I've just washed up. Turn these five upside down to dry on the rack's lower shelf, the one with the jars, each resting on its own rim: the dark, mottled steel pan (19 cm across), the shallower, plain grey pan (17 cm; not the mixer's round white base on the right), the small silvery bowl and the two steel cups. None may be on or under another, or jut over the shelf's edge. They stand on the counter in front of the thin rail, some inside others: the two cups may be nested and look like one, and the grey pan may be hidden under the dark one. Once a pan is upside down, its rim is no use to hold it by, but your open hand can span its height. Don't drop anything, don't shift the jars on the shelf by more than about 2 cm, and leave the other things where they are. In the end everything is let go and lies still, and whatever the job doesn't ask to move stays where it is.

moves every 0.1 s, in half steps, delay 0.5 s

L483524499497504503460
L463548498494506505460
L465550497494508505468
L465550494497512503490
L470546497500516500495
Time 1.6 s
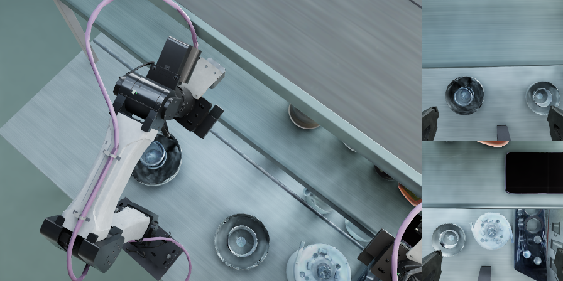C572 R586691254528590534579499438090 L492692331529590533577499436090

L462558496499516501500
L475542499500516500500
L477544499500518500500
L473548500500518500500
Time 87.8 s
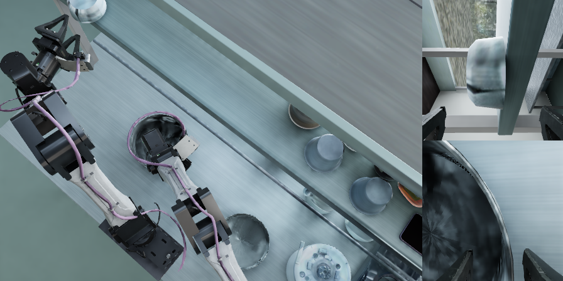C572 R473816335512594531576511436039 L411715394541501591501600498077

R500496503
R499494501
R497496503
hold
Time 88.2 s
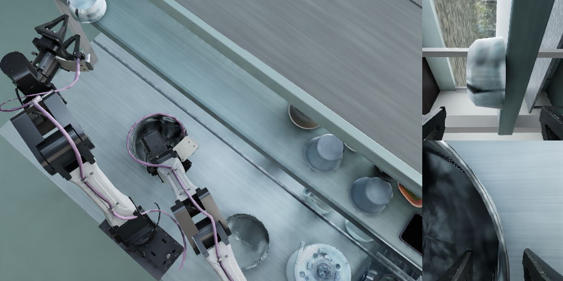C572 R474817334514594532577510437039 L411715394541501591501600498077

hold
hold
hold
hold
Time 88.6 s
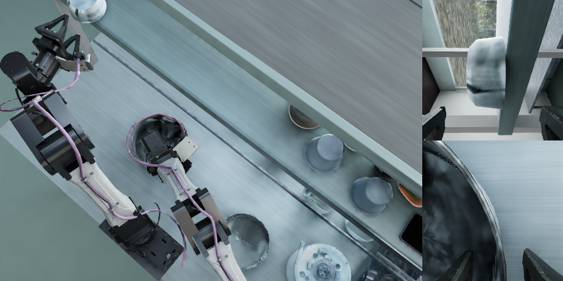C572 R474817334515594531577509437039 L411715394541501591501600498077

R500502500500500500461 L500502500500500500513
R500502500500500500461 L500502500500500500513
R501500499500500500482 L499500501500500500507
R502502496500500500490
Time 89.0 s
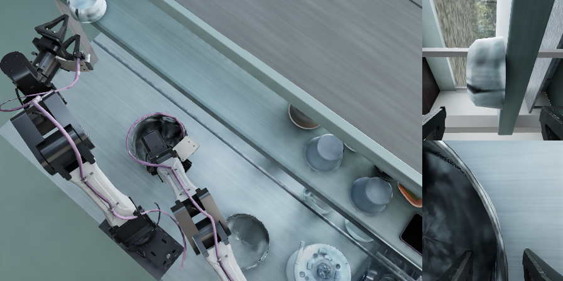C572 R474817334515594531577509437039 L411715394541501591501600498077

R503502497500500500490
R503502497500500500490
R496490504 L501472499
R485478510 L502440496
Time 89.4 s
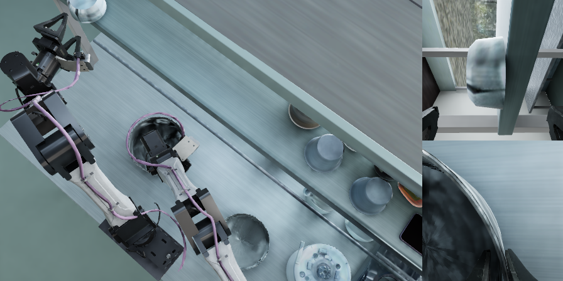C572 R474817334515594532577509437011 L411715394541501591501600498089

R484478512 L502438496
R479454516 L507414502
R476430518 L511406509
R479406516501498504490 L521430535
R479388519506498510490 L533454559
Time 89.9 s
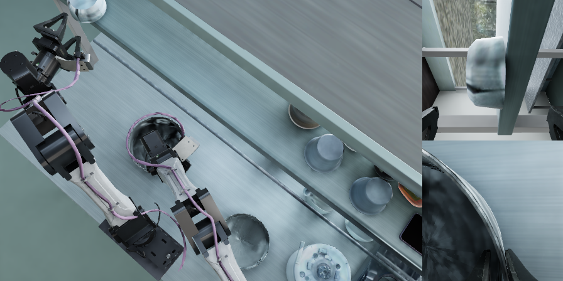C572 R473817334515594531577509437011 L411715394541502591502600496089

R479386524509498513490 L535478557
R477360523514498519490 L530500564
R471342531521498527490 L523518571493494495500
R465350548525500528490 L511524554493494495500
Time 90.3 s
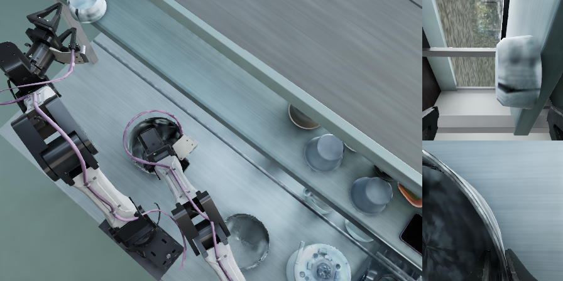C572 R473815334517594528577505437011 L411705396541501591501600498089

R450360576532500530490 L507524532493494495500
R439374603539502532490 L498518510493496495500
R445384595537504529490 L494512505497496497500
R451388586532504527490 L493510504
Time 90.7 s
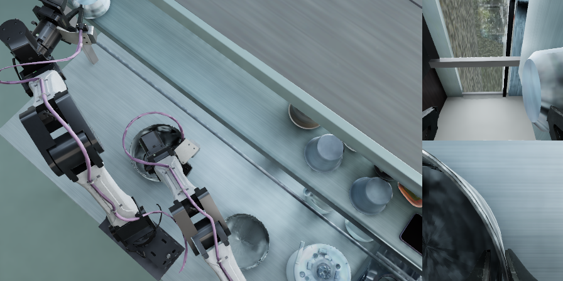C572 R477812326520596521579497438011 L418698405544499590499600501089

R453388582531504526490 L493510504
R453392579530504524490 L494508502
R459390568528504523490 L502504511
R478386541526502523490 L505500514
